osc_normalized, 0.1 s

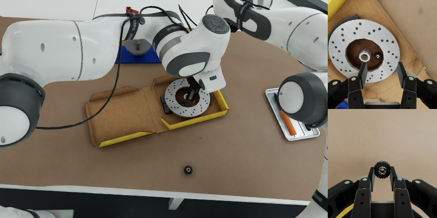R 783 -241 105, 12 1 -99, 6 -100 0, 28. L 449 -103 115, 3 2 -100, -94 35 -2, 54. Camera -9 7 837, 49 -1 -87, 4 -100 4

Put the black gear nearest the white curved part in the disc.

[-0.079, 0.031, 0.006, -0.005, 0.000, -0.015, 0.99, -0.077, -0.002, 0.001, -0.020, 0.002, 0.067, -0.24]
